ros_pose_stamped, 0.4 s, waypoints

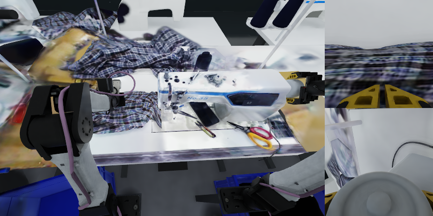R 394 -524 172, 67 11 -73, -74 1 -67, 79. L 492 280 20, 70 -1 -71, -2 -100 0, 5. Camera 20 83 596, 56 -5 -82, -6 -100 3
right_pose: {position: {x: 0.3935, y: -0.5242, z: 0.1717}, orientation: {x: -0.669, y: 0.648, z: -0.219, w: 0.291}}
right_gripper: {position: 0.0794}
left_pose: {position: {x: 0.4917, y: 0.2801, z: 0.0200}, orientation: {x: 0.925, y: -0.008, z: 0.380, w: 0.002}}
left_gripper: {position: 0.0048}

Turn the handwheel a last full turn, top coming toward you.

right_pose: {position: {x: 0.4050, y: -0.5304, z: 0.1978}, orientation: {x: -0.612, y: 0.556, z: -0.377, w: 0.418}}
right_gripper: {position: 0.0662}
left_pose: {position: {x: 0.4926, y: 0.2782, z: 0.0189}, orientation: {x: 0.924, y: -0.004, z: 0.382, w: 0.002}}
left_gripper: {position: 0.0047}
